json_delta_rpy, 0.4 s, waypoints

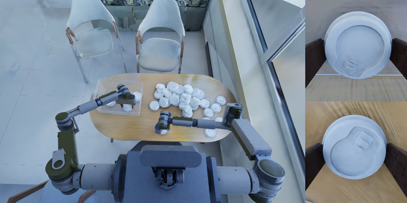R 352 -13 33, 0 0 -100, -82 58 0, 73. L 526 260 35, 0 0 -100, -7 -100 0, 77. Camera -18 35 1268, 43 2 -90, 3 -100 -1

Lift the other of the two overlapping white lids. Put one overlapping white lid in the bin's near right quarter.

{"right": {"position": {"x": 0.0, "y": 0.0, "z": -4.0}, "rotation": {"roll": 0.3, "pitch": 0.0, "yaw": 0.5}, "grip": 0.39}, "left": {"position": {"x": 0.0, "y": 0.0, "z": -4.0}, "rotation": {"roll": 0.0, "pitch": 0.0, "yaw": 0.1}, "grip": 0.44}}
